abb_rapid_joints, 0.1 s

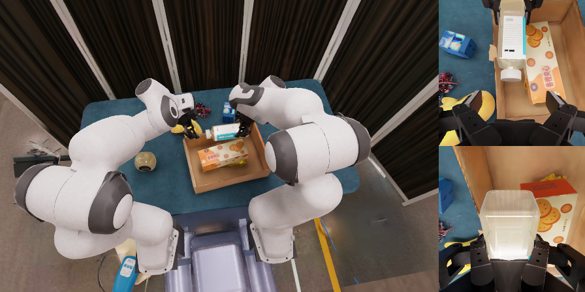R joints 7 -7 0 -150 39 137 17, 411 -137 168, -3 42 -91, -100 -7 0, 49. L joints -18 -19 -2 -152 -38 139 48, 393 41 243, 4 -44 -90, -100 -8 -1, 85. Camera -185 -22 1155, 46 -3 -88, -8 -100 -1
T_ROB_R: MoveAbsJ [6.6,-6.9,-0.4,-150.0,38.6,137.4,16.7], vmax, fine, tool0;
T_ROB_R: g_MoveTo 49.3;
T_ROB_L: MoveAbsJ [-18.0,-18.7,-1.9,-151.9,-38.0,138.8,48.1], vmax, fine, tool0;
T_ROB_L: g_MoveTo 85.0;

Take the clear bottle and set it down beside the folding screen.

T_ROB_R: MoveAbsJ [-0.1,-4.5,-7.3,-145.3,31.9,130.4,9.7], vmax, fine, tool0;
T_ROB_R: g_MoveTo 9.4;
T_ROB_L: MoveAbsJ [-12.7,-21.9,6.4,-157.7,-35.0,135.1,60.7], vmax, fine, tool0;
